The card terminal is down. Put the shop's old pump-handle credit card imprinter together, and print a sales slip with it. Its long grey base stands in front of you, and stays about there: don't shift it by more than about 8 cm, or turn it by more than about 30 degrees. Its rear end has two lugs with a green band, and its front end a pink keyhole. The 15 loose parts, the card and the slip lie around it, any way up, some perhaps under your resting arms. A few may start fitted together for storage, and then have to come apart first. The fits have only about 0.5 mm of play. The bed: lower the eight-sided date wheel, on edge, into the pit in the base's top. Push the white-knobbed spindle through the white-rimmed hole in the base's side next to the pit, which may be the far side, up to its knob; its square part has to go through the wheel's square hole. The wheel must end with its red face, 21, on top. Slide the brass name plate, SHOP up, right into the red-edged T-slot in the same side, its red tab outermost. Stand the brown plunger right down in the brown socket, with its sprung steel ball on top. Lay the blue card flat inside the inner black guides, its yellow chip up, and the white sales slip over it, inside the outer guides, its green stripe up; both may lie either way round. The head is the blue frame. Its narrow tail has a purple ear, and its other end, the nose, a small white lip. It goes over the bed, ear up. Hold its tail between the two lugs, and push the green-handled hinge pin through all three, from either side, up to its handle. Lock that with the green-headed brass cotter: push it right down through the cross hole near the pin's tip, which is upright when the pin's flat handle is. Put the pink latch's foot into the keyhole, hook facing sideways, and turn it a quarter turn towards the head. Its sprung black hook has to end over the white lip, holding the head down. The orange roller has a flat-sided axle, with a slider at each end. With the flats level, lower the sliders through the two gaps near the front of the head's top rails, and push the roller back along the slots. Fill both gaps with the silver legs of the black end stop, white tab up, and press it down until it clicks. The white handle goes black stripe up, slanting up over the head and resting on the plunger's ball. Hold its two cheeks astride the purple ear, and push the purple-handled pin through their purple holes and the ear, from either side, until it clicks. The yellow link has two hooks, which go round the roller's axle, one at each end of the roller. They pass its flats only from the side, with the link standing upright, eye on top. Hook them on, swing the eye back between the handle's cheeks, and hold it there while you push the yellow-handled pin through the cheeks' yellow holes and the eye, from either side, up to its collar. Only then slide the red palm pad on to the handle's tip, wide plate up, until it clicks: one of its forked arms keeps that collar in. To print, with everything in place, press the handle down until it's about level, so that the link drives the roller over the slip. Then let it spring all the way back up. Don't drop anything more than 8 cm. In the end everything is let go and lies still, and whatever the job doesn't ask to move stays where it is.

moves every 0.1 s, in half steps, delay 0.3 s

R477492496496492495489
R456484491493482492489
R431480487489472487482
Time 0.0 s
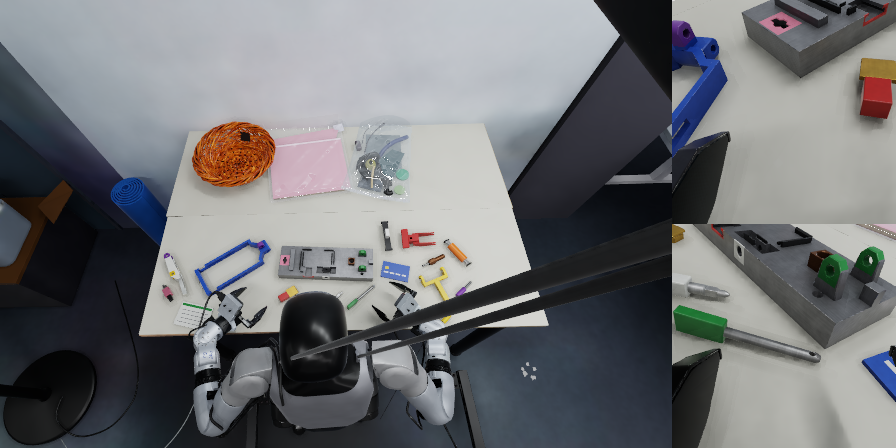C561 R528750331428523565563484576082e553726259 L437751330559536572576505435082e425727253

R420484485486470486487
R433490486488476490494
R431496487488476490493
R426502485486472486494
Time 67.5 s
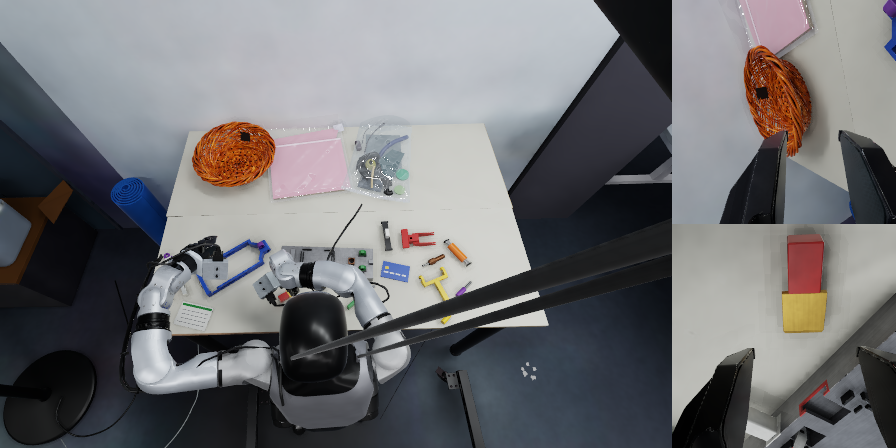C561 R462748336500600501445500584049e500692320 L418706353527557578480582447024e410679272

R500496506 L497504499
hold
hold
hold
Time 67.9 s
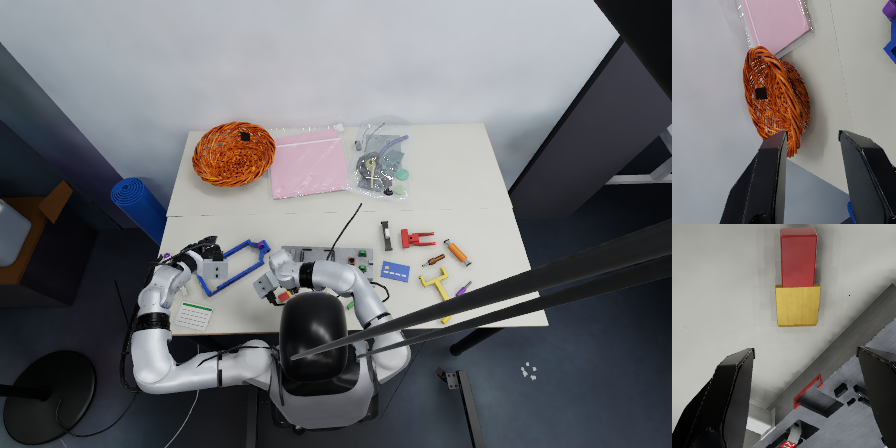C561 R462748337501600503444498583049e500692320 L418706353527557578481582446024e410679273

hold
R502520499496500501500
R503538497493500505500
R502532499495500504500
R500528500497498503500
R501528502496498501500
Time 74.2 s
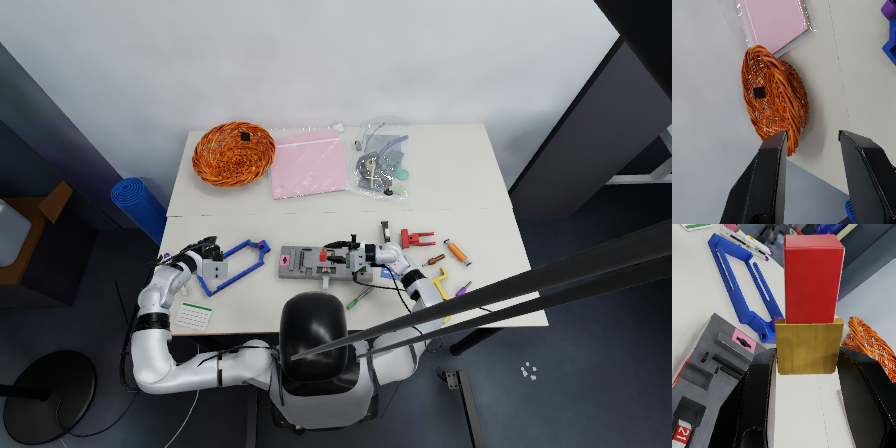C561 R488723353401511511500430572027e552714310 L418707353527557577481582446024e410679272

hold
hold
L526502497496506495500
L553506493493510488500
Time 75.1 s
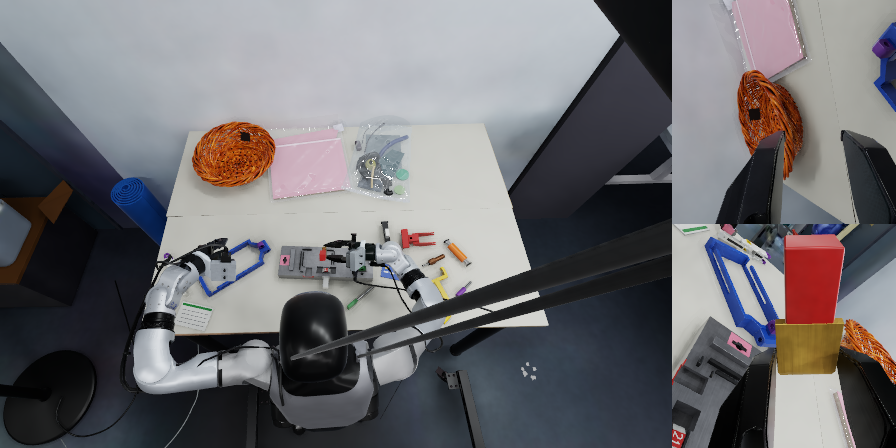C561 R488723353401511511500430571027e552714310 L428708351537558572485581443030e410680273

L586504490492514479500
L586504490492514479500
L586504490492516479500
L585504488492516479500
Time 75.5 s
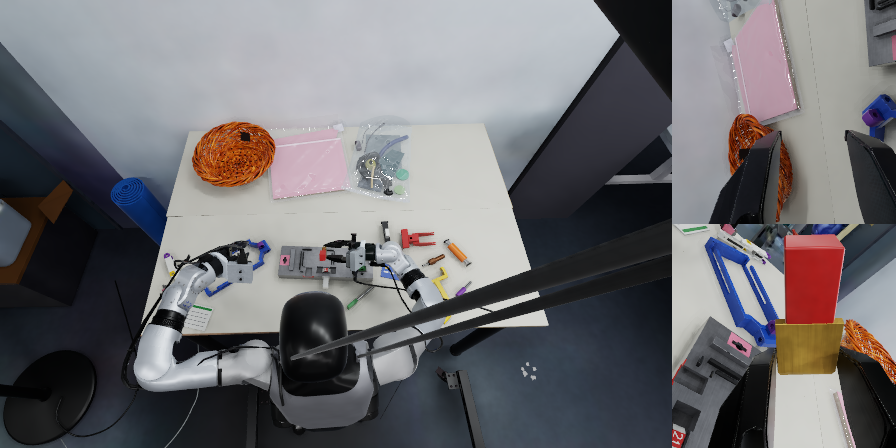C561 R488723353401511511500430571027e552714310 L442710349549557566491579439030e410680275

L583504488492514479505
L585504488492514479505
L582506487491514482500
L572506488492512484500
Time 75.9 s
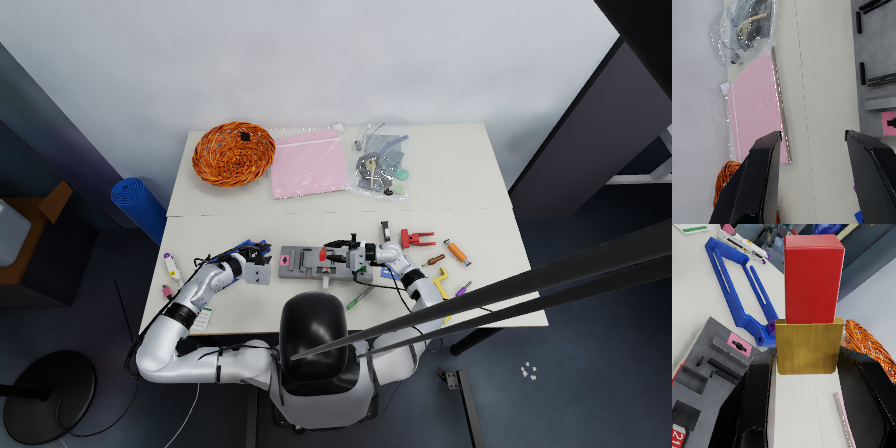C561 R488723353401511511500430571027e552714310 L459711347563552557495576435033e410680280

L560504490494508485500
L550502492495508487500
L540502494497506491500
L530504493497506492500
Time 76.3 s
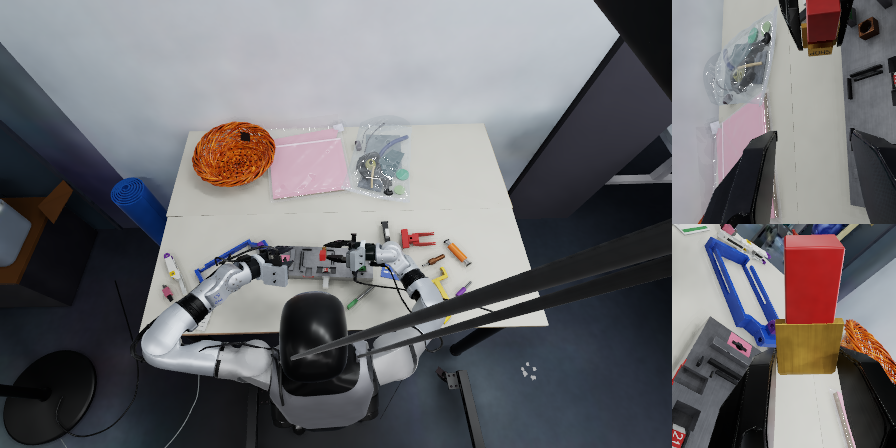C561 R488723353401511511500430571027e552714310 L471712345572548550498573432034e410681286

L523504494498504494500e501514515
L521502494498504494500
L525492497500504496500
L525488497503506497500
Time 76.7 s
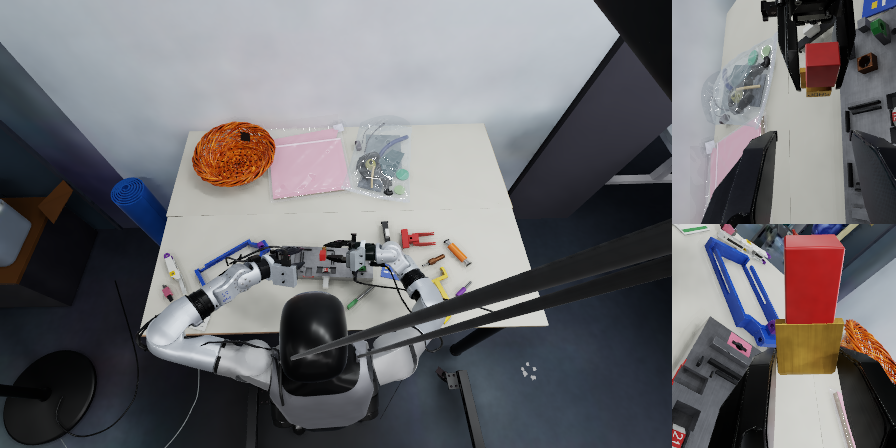C561 R488723353401511511500430571027e552714310 L476714344575546547500571430034e411682290

L522494496501506497500
L520494497500506496500
L514494497
L509494497
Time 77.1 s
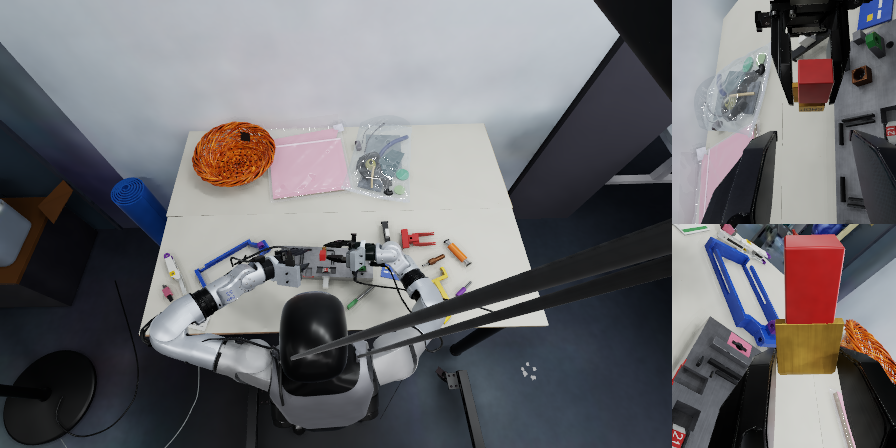C561 R488723353401511511500430571027e552714310 L479714344577545545501570429034e411683292

L506494498
L506494498
L506496498
L506496498
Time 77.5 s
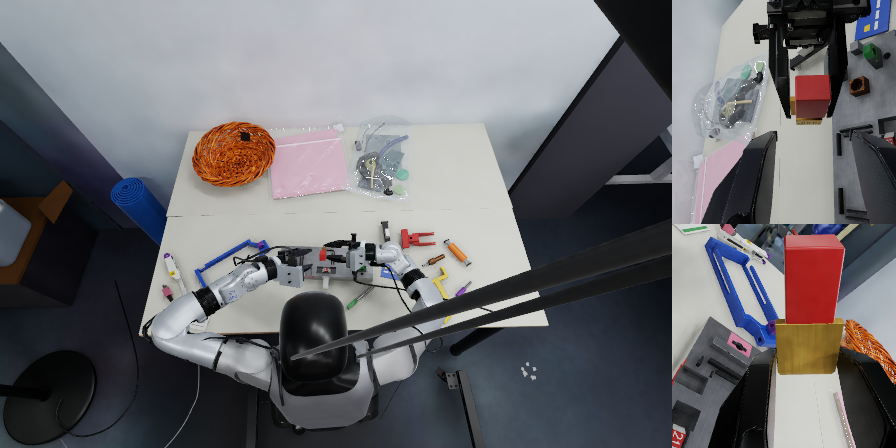C561 R488723353401511511500430571027e552714310 L480714343578544544501570428034e411684293

L504496499
L502496499
hold
hold
hold
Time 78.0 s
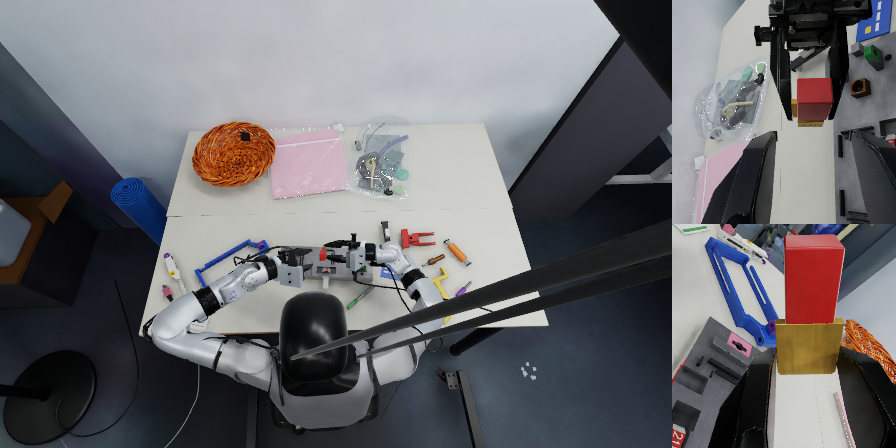C561 R488723353401511511500430571027e552714310 L481713344579544544501570429034e411684293

hold
L515508505
L525516510
L522518513
L514516516
L510516515
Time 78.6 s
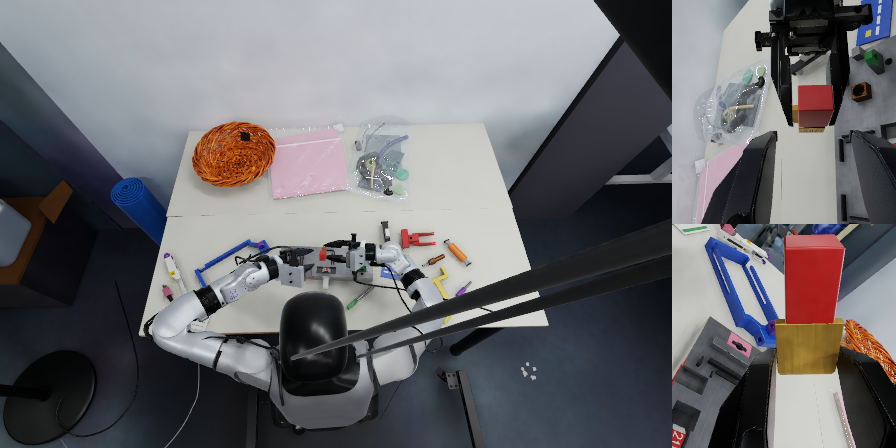C561 R488723353401511511500430571027e552714310 L485714343580543542500570429034e412684295

L507514514
L502510512
L502510510
L506510511
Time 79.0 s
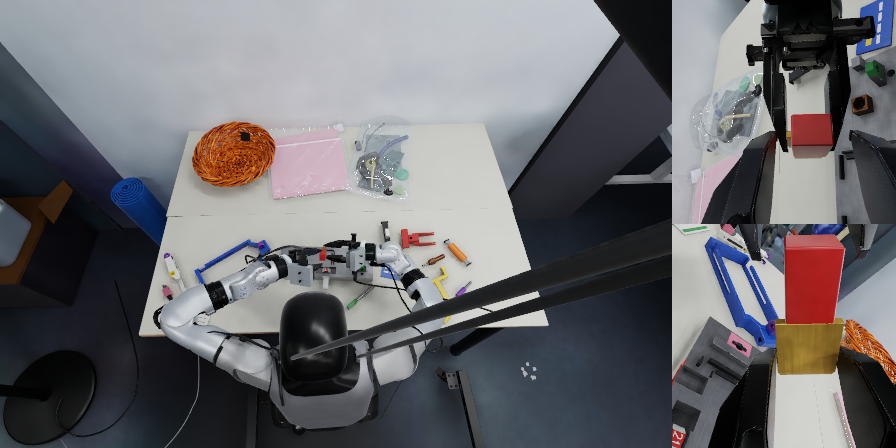C561 R488723353401511511500430571027e552714310 L487716345580543542500570429034e414686299

L509512512
L506512511
L501508508
L496506506
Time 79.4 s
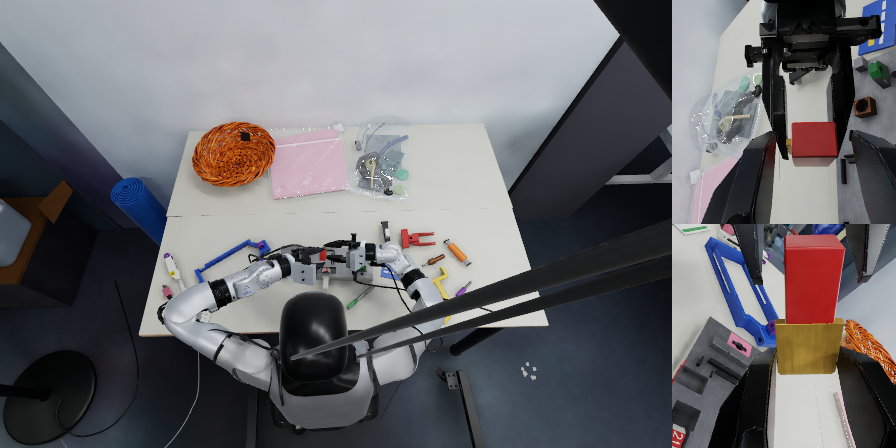C561 R488723353401511511500430571027e552714310 L489717346580543542500570429034e415686301

L496504506501498502473
L497504503501500502473
L497504503500500500485
L497504503500500500489
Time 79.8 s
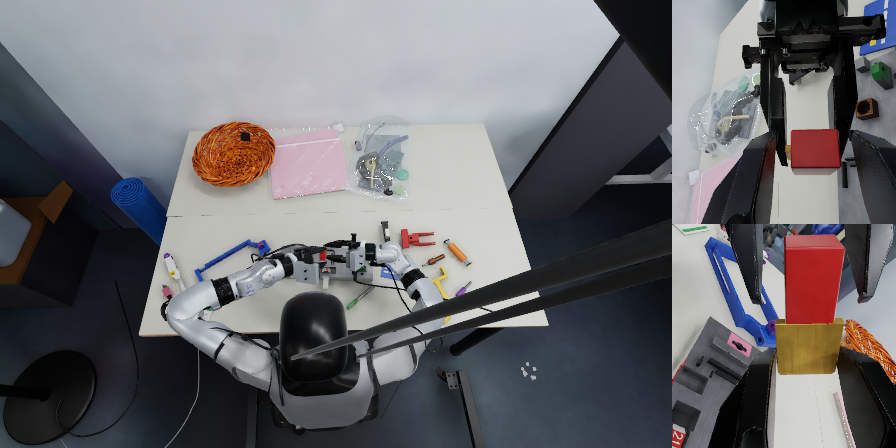C561 R488723353401511511500430571027e552714310 L490718347579543543500570429023e416687302

L497502503501498502489
L498502501501498502489
hold
hold
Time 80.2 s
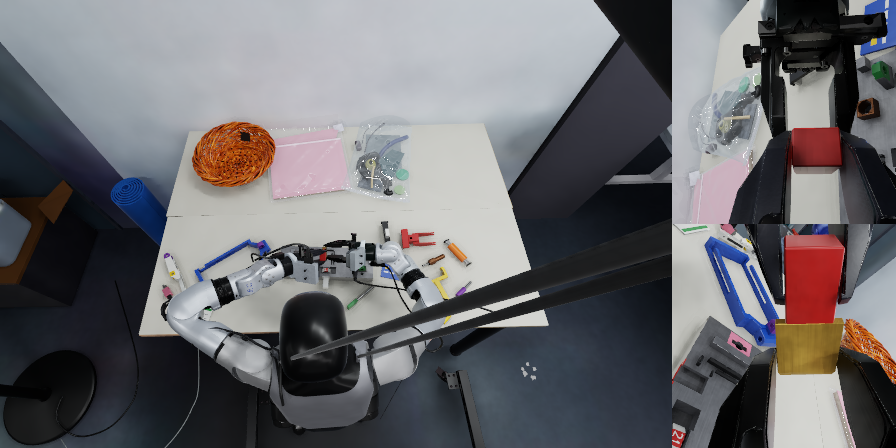C561 R488723353401511511500430571027e552714310 L490718347580543543500570429019e416687303

hold
hold
R498500501501500502514
R498500501501500502514
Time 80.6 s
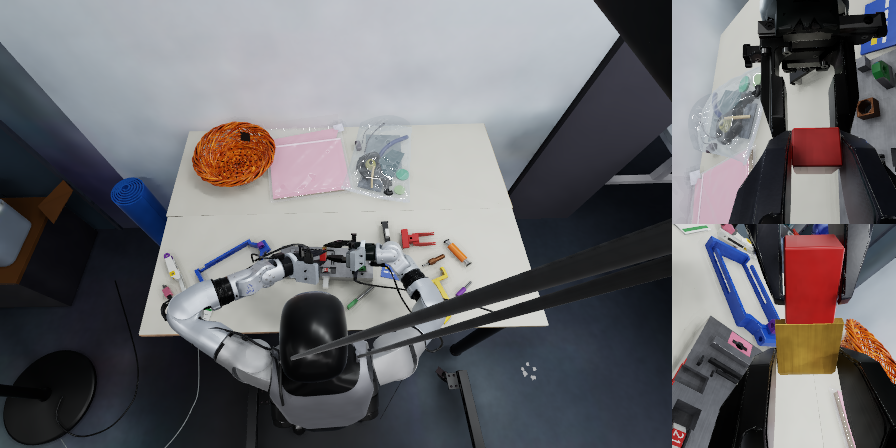C561 R488723353401511511500430571027e552714310 L490718347580543543500570429019e416687303

R500500500500500500510
L504494499
L504494499
L502496499
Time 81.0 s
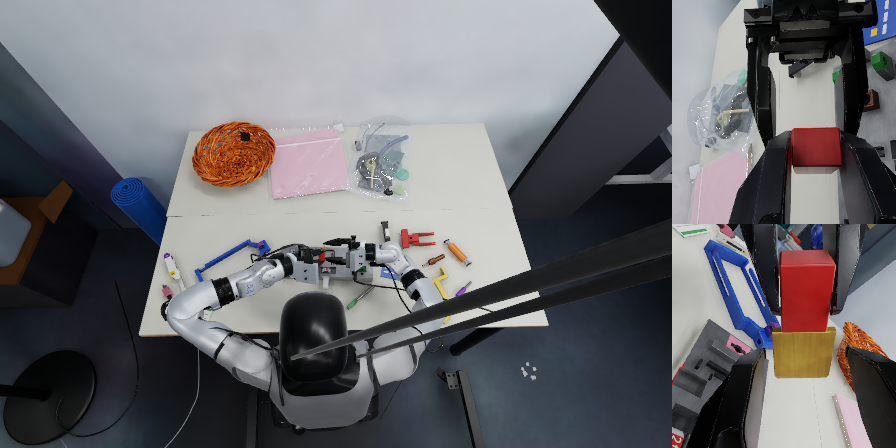C561 R487722353401510510500430571040e552714310 L489719347578544544500570429019e416687303

hold
hold
hold
hold
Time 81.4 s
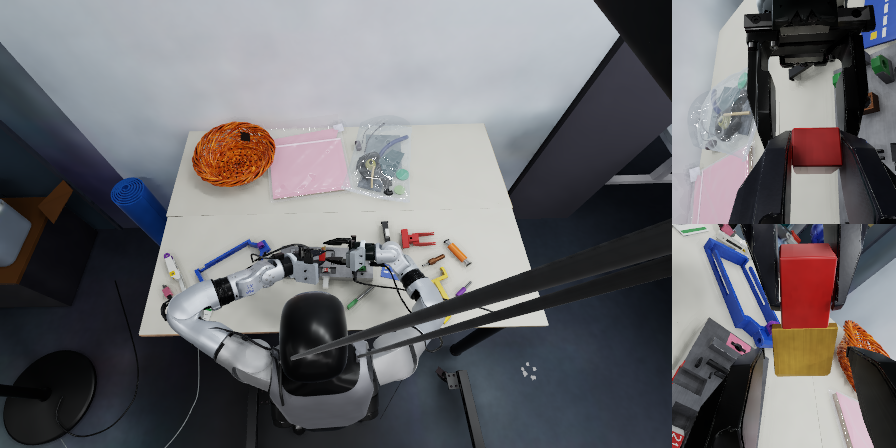C561 R488723353401511511500430571040e553714310 L489718347579544543500571429019e416687303

hold
R525498499
R552496496
R566502488497502503500
R564512483493502505500
R545532471486504509500 L504496492500506504490
R531548463483504511500 L507492485501512508490
R523558458478504510500 L509488479502514510490
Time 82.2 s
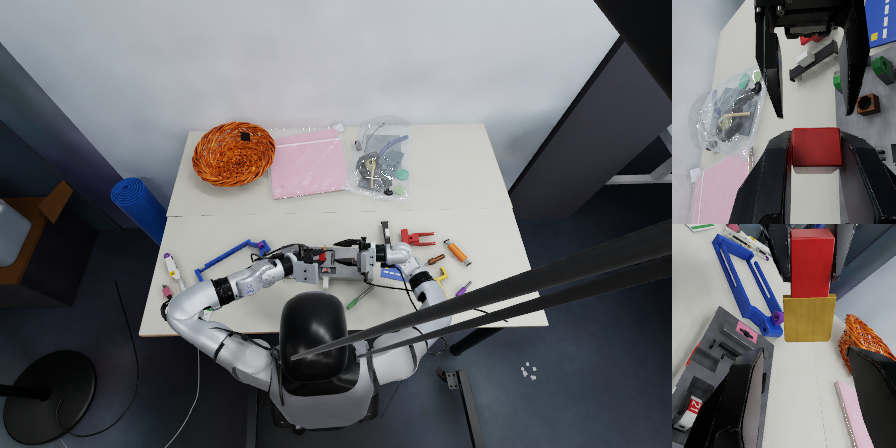C561 R497724351401511510500431573040e556714306 L489718347579544543500571429019e416687302

R518560457478504510500 L511494472503520514490
R518566455476504511500 L513500465504524518490
R515558460480504510500 L512504468506524515490
R515552465481504507500 L511510462507528519490
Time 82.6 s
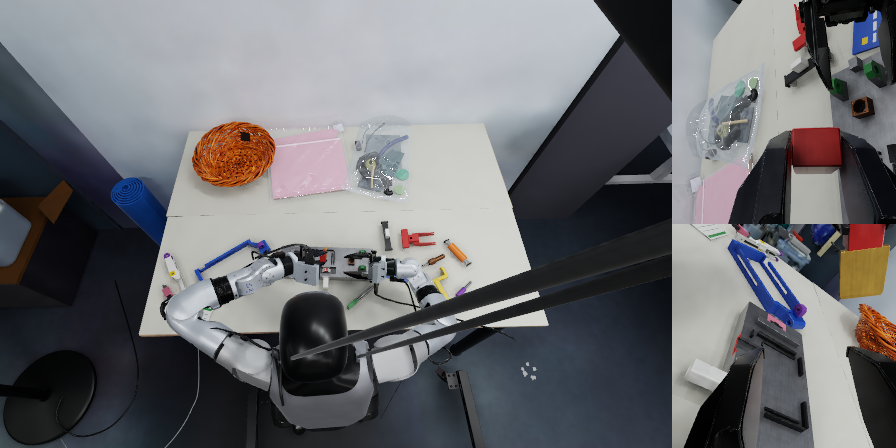C561 R502733344401507512506441581040e558718301 L490716344580548538491571430019e416685302

R513550465482504504500 L510514458509532524490
R508536476488502502500 L508520452510536528490
R505520485494500502500 L504526452510536528490
R502510493 L500530453511536530490
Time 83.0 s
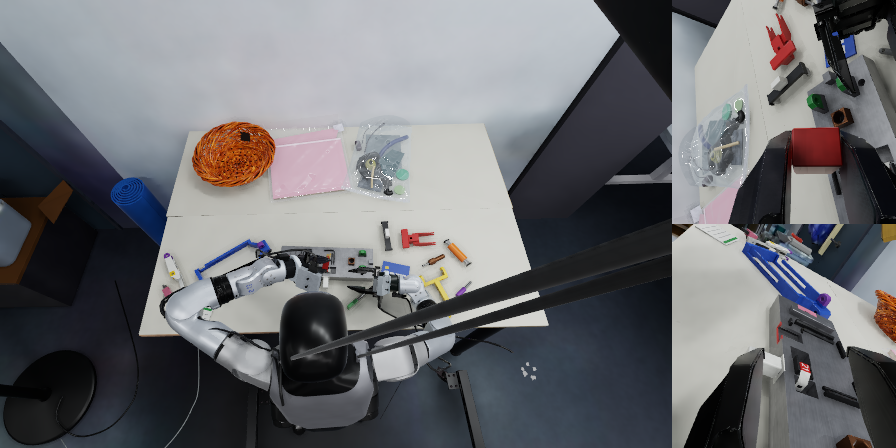C561 R505742337401503514511451586040e557722296 L492717338579555527472572436019e416684303

R500508494 L499532456513534529490
R500508494 L494536460516534531490
R499508492 L489538464516532531490
R500508494 L486540469518530532490
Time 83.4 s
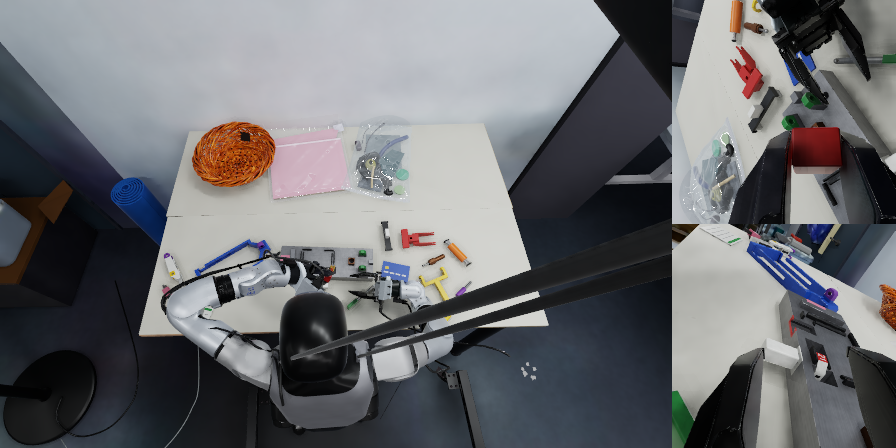C561 R505743336401502514511452587040e556724295 L493721329573567513445569453019e418682304

R500506496 L483540472518530532490
L482544479521528533490
L479544482523526532490e507510512
L478546491524522531490e507514514
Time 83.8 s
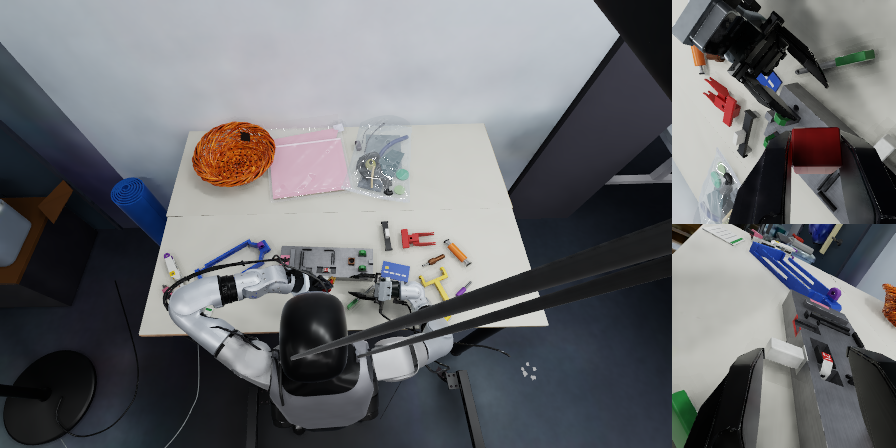C561 R505744336401502514511453587040e556724295 L491726324564577509429563470019e419682305

L478544498528520530490
L479542506533518531490
L475548507531516531490
L473548514533510531490
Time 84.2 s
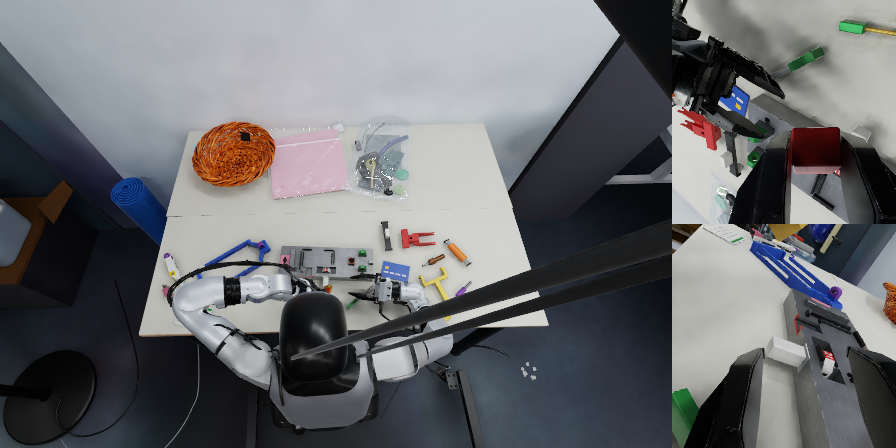C561 R505744335401502514511453588040e556724295 L488732322551585513415552491019e420683307

L473546519535508530490
L472544523536504529490
L472542527538500529490
L471540530538496527490
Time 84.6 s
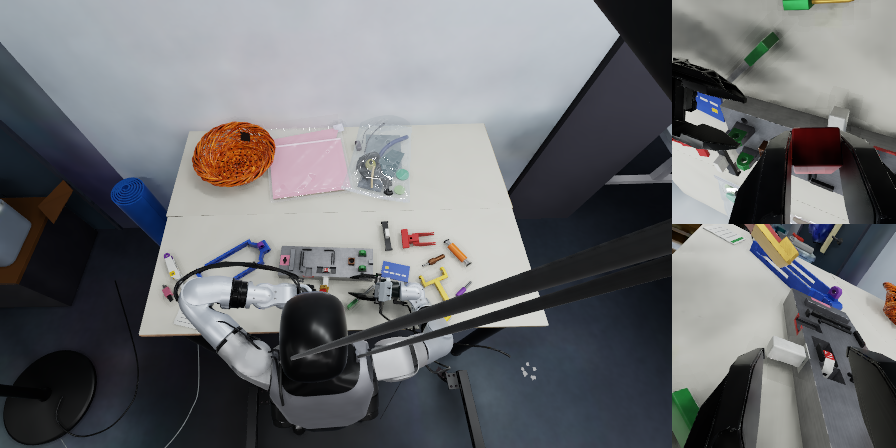C561 R505744335401502514511453588040e556724295 L484740324536589526407536508019e423685311

L471536530539494524490e517556517
L469534531539490524490e515562512
L470530535540488521490
L480516527529492515490
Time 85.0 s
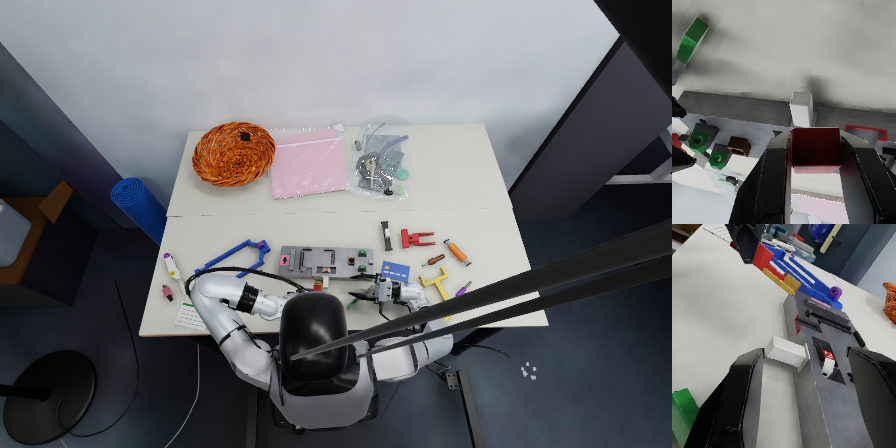C561 R505744335401502514511453588040e556724295 L478748329519585548402515513019e427693314

L481518518523492511490
L483520511519492510490
L484524508516492509490
L488514507511496507490
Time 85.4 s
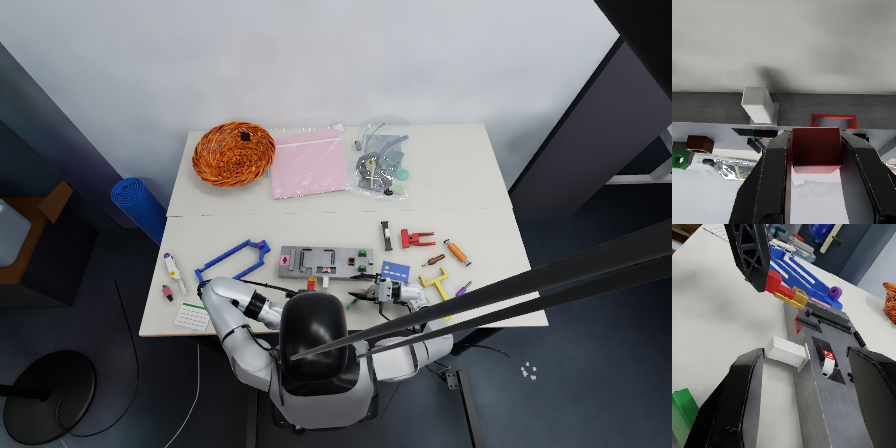C561 R505744335401502514511453588040e556724295 L475751334509578562401505509019e429700316

L492514501508498504490
L495516498
L497520497503500501490
L497520499503500501490
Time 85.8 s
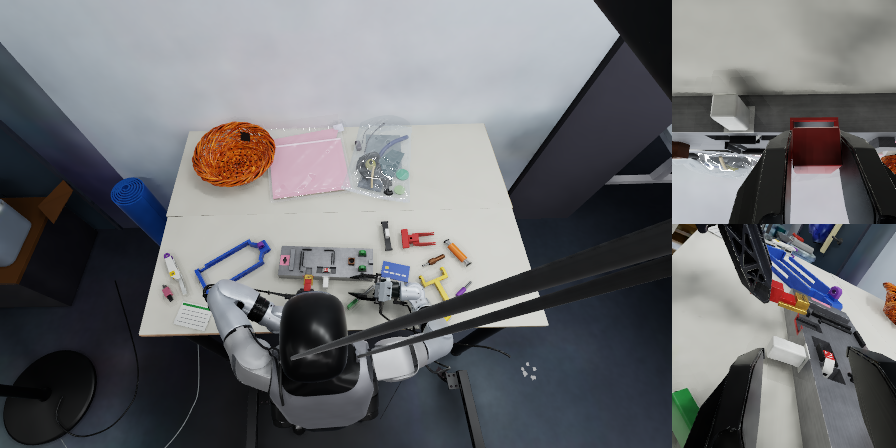C561 R505744335401502514511453588040e556724295 L473754336504572569400500505019e430704315

L499520498
L499516496501500502490
L500510494
L502506493
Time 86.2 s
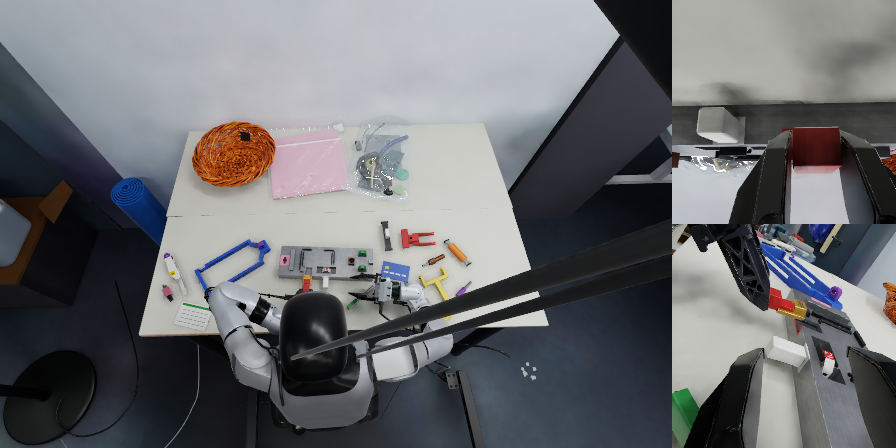C561 R505744335401502514511453588040e556724295 L472757337502571570400499503019e431706315

L501504491
L501504491
L501504491
L502504493
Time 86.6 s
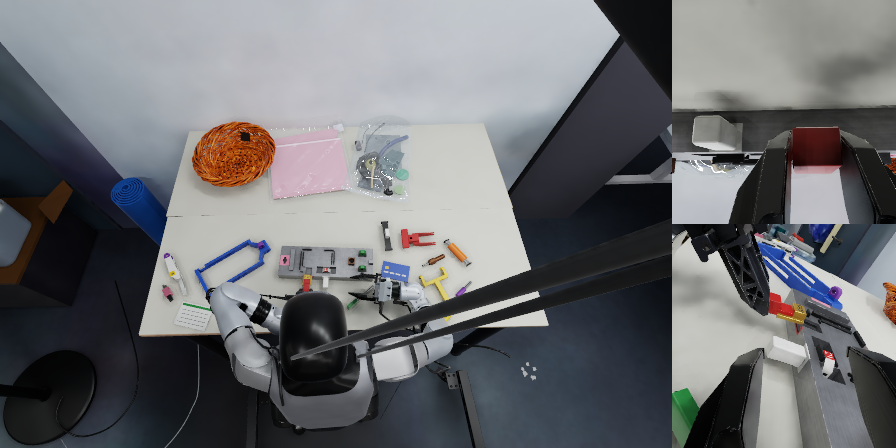C561 R505744335401502514511453588040e556724295 L472757337501571570400499503019e431707315

L502502495
hold
hold
hold
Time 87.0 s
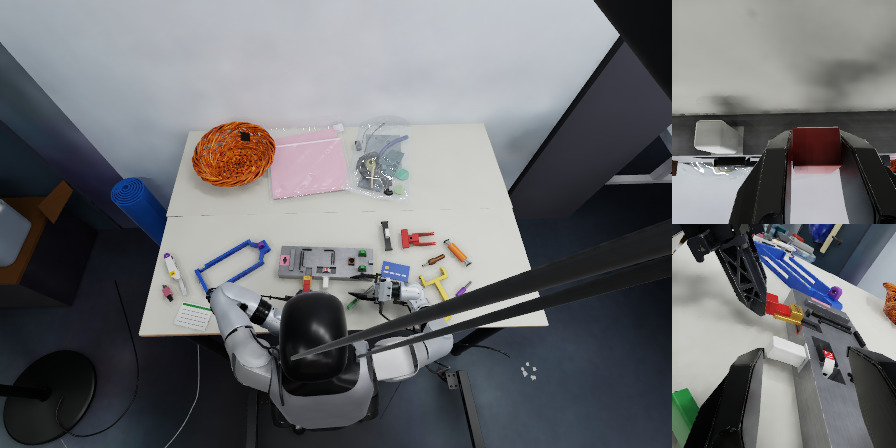C561 R505744335401502514511453588040e556724295 L472757336502571570400499504019e431707315

hold
L500502500497502499490
L500502500496502500490
L499504498494502500490
L500502500492500501490
L501502502491500499490
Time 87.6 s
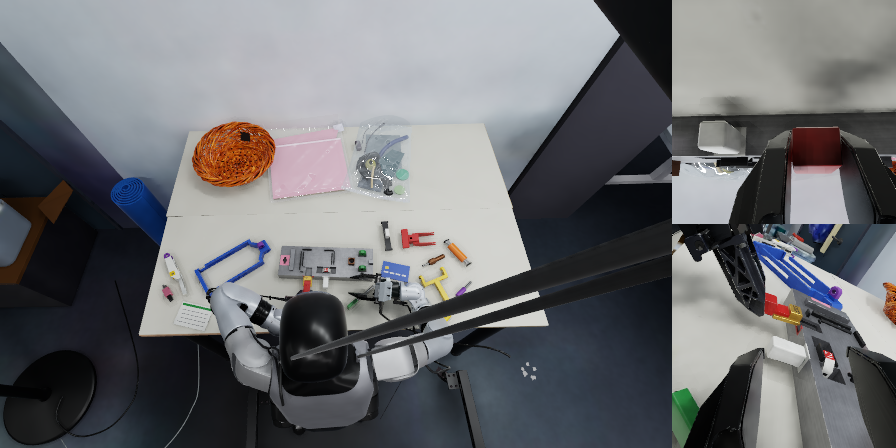C561 R505744335401502514511453588040e556724295 L472758336503572569400500504019e431707315

L501500502493500498490
hold
L501498504
L501496504
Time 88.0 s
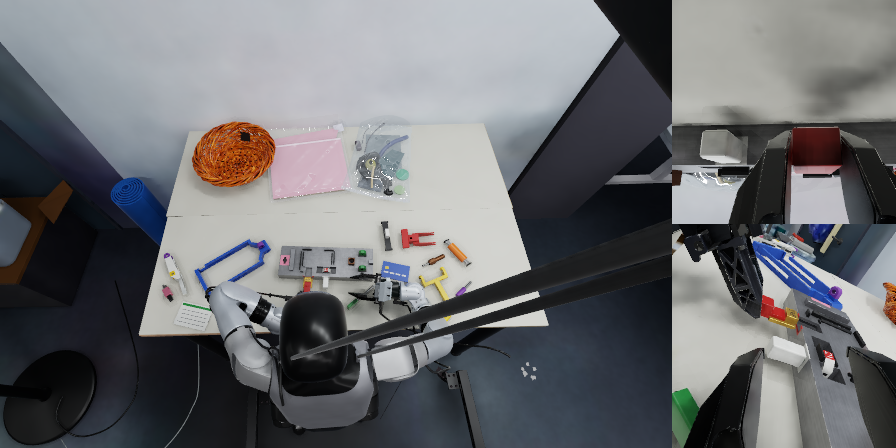C561 R505744335401502514511453588040e556724295 L472759336503576565400499505019e431706315

L500496506
L500498504
hold
hold
